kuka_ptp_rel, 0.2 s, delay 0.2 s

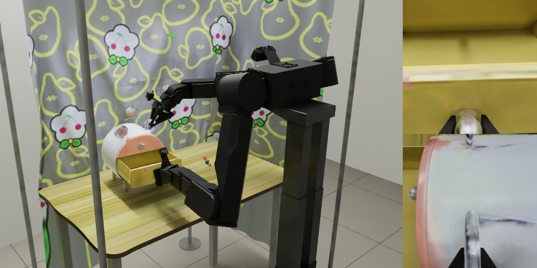R joints -73 -3 77 -38 -63 40 39, 573 158 266, 12 68 -73, 99 -16 2, 10. L joints -15 -24 -6 105 21 3 -17, 385 263 126, 93 -14 -35, -15 -99 -1, 17. Camera -940 1160 878, 72 -61 -34, -65 -76 0

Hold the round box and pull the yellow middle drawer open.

R: GRIP(4.5)
L: PTP_REL {A1 0.01, A2 -0.07, A3 -0.05, A4 0.09, A5 0.05, A6 0.08, A7 -0.07}
L: GRIP(7.4)
